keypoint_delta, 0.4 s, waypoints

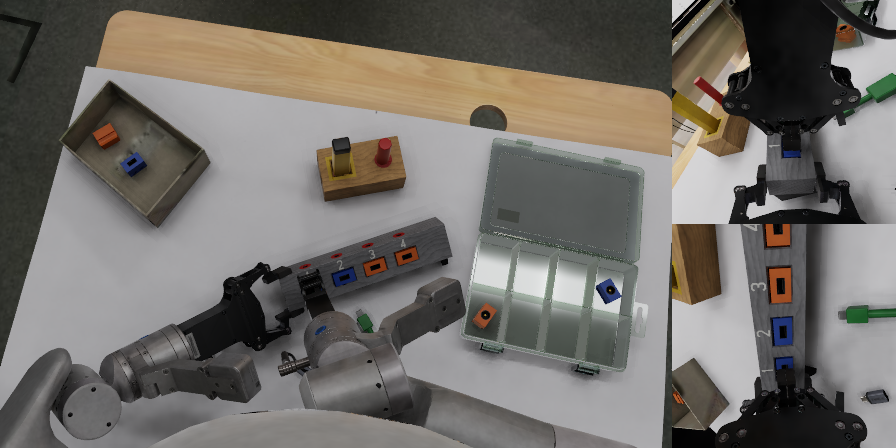R -27 882 142, -17 87 47, 28 50 -82, 0. L -63 902 144, 79 36 50, 28 50 -82, 44. Camera 944, 0 97 25, 100 0 0

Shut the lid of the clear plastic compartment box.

R504485493499500501500500501 L500500500488478536512522464
